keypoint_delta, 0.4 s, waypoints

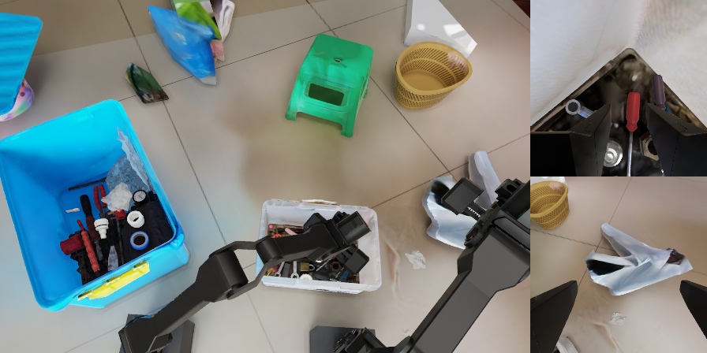R 452 633 262, 55 66 52, 68 0 -73, 86. L 218 977 317, 35 88 31, 70 -2 -72, 30. Camera 1071, 1 88 48, 100 -1 0

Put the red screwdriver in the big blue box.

R500500500500500500500500500 L503508499500501499501501500
